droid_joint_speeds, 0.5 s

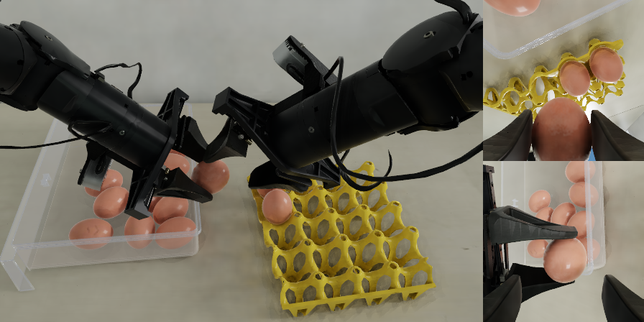R joints 30 98 -62 61 28 -15, 337 2 173, 32 66 -68, 7 -74 -67, 59. L joints -17 111 -70 -57 49 -52, 359 43 131, 9 -69 -72, 94 -19 29, 42. Camera 14 3 457, 75 -1 -66, -1 -100 1

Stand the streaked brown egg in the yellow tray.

[0.06, 0.20, -0.08, 0.23, -0.11, -0.21, 0.39, 0.00, 0.00, 0.00, 0.00, -0.01, 0.00, 0.64]
